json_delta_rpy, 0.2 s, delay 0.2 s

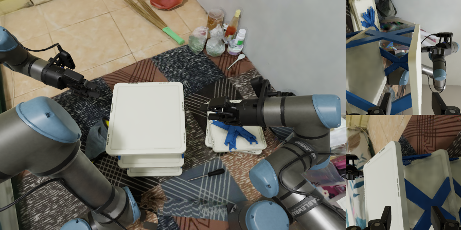R 318 -136 378, 37 74 -56, -14 -55 -82, 54. L 452 232 344, -39 -91 -17, -9 -14 99, 56. Camera 27 -3 943, 46 -4 -89, -9 -100 0

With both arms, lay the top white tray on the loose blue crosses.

{"right": {"position": {"x": -4.8, "y": 3.3, "z": -0.8}, "rotation": {"roll": 0.9, "pitch": 0.6, "yaw": 0.5}, "grip": 0.62}, "left": {"position": {"x": 4.9, "y": -1.5, "z": -0.7}, "rotation": {"roll": -1.7, "pitch": 1.3, "yaw": 0.0}, "grip": 0.62}}
